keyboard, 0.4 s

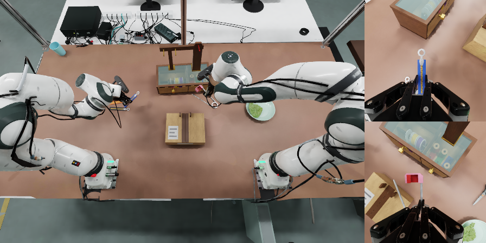R 157 854 509, -9 99 9, 77 1 64, 6. L -364 927 518, 33 92 21, 57 -1 -82, 23. Camera 1027, -1 93 37, 100 1 0

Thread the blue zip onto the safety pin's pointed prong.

R> a38 r23 w6 i1 q5 j1 x6 L> d24 r10 w2 i2 e6 l4 x23
